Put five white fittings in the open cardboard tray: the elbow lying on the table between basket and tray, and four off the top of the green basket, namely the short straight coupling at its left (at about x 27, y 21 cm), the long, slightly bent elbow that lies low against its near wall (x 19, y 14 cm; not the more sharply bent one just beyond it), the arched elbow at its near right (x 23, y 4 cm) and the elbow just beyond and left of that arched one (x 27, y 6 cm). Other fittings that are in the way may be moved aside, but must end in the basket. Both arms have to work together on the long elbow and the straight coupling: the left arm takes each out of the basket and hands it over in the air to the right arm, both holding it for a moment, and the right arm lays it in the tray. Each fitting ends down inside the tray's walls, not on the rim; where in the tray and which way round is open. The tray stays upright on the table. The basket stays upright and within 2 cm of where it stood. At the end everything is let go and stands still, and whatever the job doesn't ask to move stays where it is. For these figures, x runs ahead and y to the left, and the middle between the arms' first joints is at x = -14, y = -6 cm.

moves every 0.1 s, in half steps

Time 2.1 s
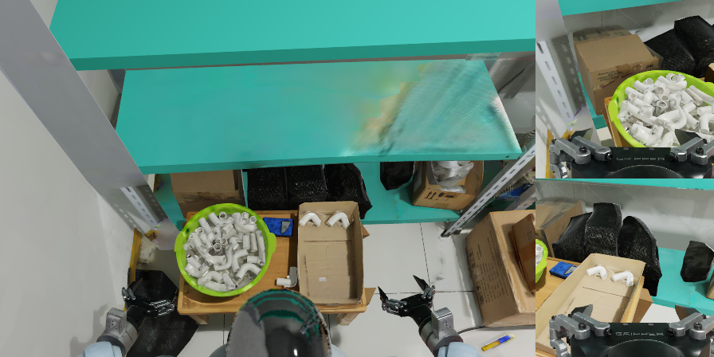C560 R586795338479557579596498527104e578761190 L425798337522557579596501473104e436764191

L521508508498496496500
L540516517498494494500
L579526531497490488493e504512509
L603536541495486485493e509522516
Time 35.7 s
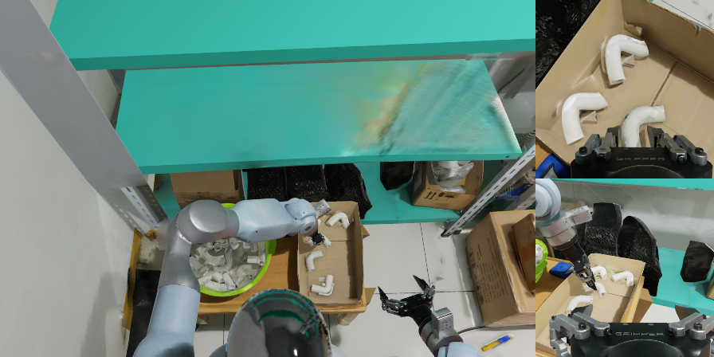C560 R586795338479557579596498527104e578761190 L543853389527595516554499416037e457727345

L501496506
L500496504
L502496504
hold
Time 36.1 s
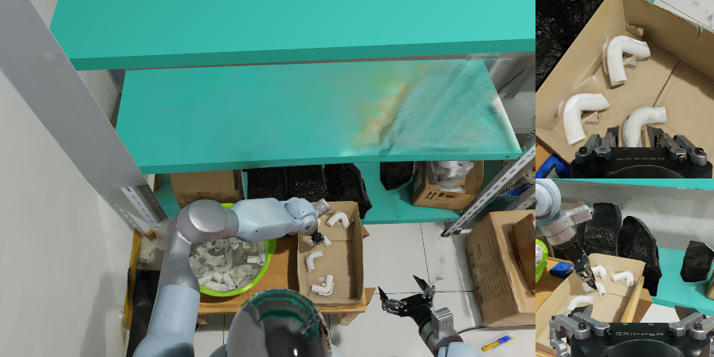C560 R586795338479557579596498527104e578761190 L543853389527595516554499416037e456726345

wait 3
L494476496
L487452490
L469414485501502502500
L457392475501506502500
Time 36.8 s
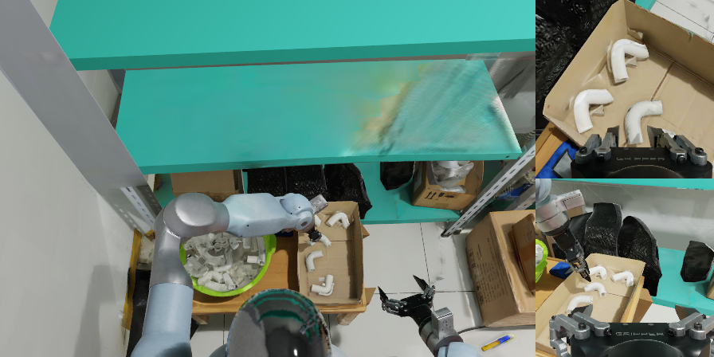C560 R586795338479557579596498527104e578761190 L538841388527595516554499416037e449717346

L428390470502518504500
L402402464501528506500
L372440462498538512500
L360468463499546513500e437404471
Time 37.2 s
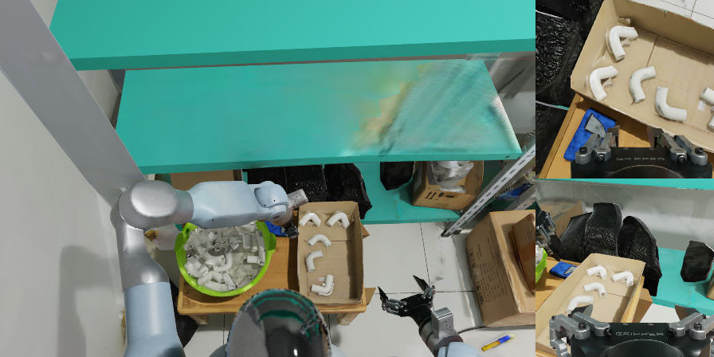C560 R586795338479557579596498527104e578761190 L518824382525596511533502406037e433698343

L351492464500548515500e450414469
L345496469501548517500
L346500466500548515494
L349500467499548513494
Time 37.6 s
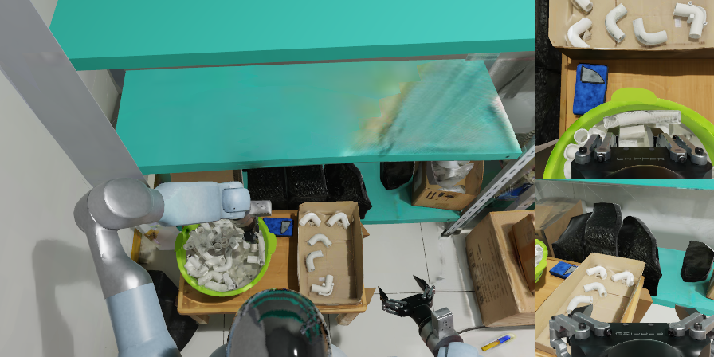C560 R586795338479557579596498527104e578761190 L488823376518598505496505400034e423684336

L348500466499546513494
L349500467500546515500
L350500467500548515500e438480457
L350500467500548515500e430488454
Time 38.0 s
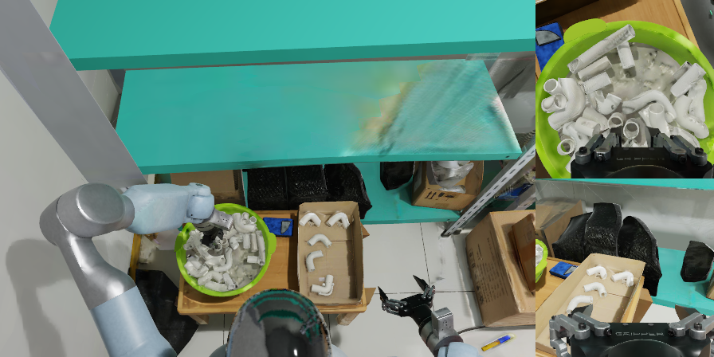C560 R586795338479557579596498527104e578761190 L457823370508600501460504408030e413677329

L361508466498542512500
L373516468498540512500
L409530476500528509500
L445540483498516505500e477526497
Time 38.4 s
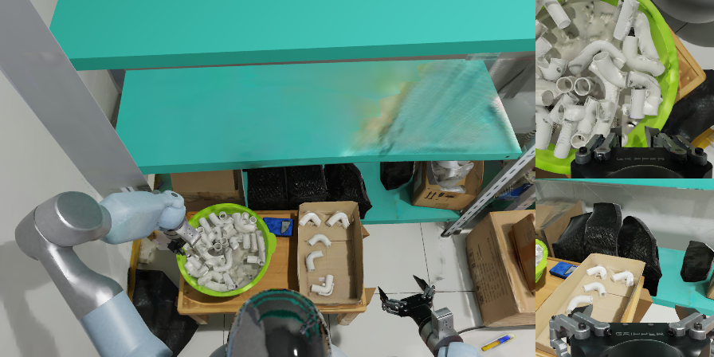C560 R586795338479557579596498527104e578761190 L435827366501600500438500421030e406676324

L478528490498506501500e483524501
L493512494
hold
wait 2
L503524501
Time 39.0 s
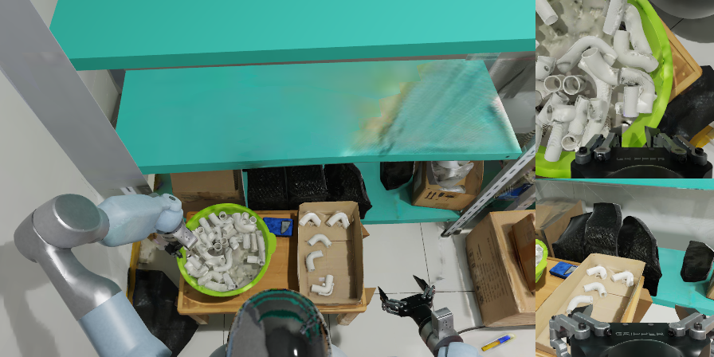C560 R586795338479557579596498527104e578761190 L433830365501600500437500422030e404680324

L503546501
L502550499
L500542500
L503534501
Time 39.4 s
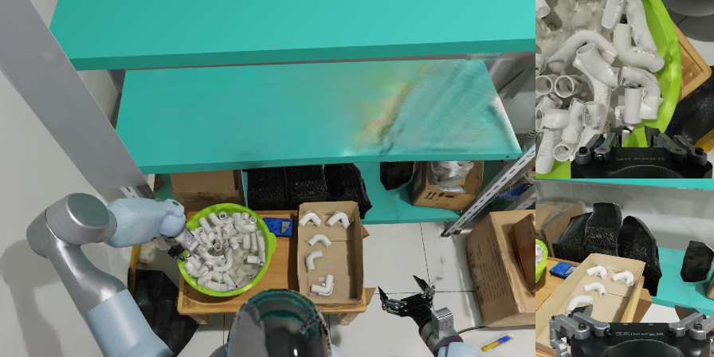C560 R586795338479557579596498527104e578761190 L434838365501600499437500422030e406685327

L504530498
L510518493
L516508487e494510501
L514502487500500500471e492506497
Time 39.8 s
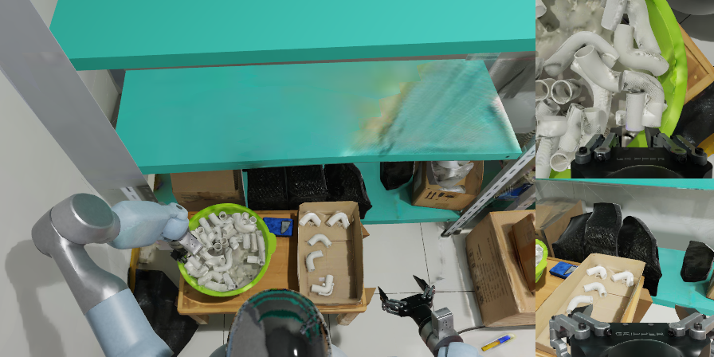C560 R586795338479557579596498527104e578761190 L435841365501600500437500422025e406688329

L509502490498500501470
L502500495498500501481
L502500495498500501482
L503502497500500500482
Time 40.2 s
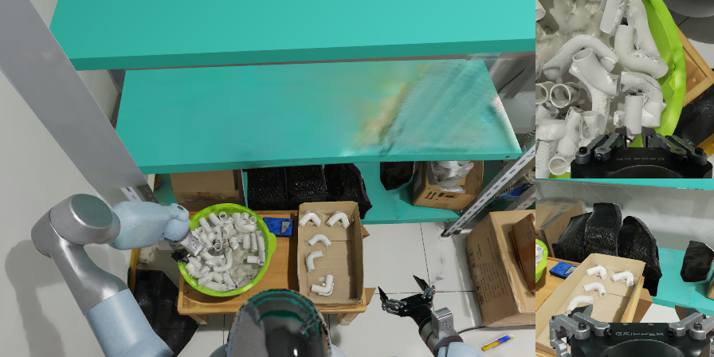C560 R586795338479557579596498527104e578761190 L435841364500600499438500422020e406688329

hold
L503502497
hold
hold
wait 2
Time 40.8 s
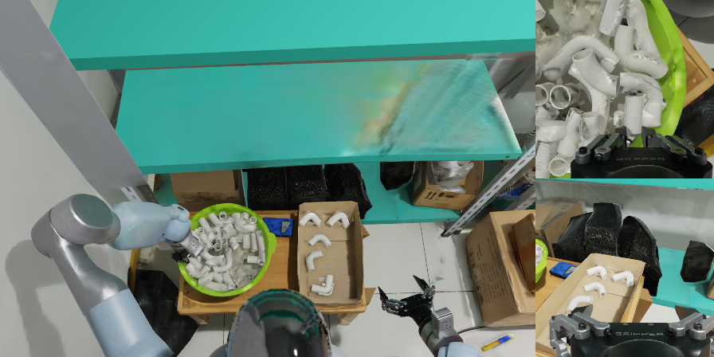C560 R586795338479557579596498527104e578762190 L436841364500600500438500422020e405688328

R485504506494506511495 L500482500
R471506515490510522495 L500462500
R452502525488514532487e562488512 L501434502
R445504528484518538490e635436509 L502418504
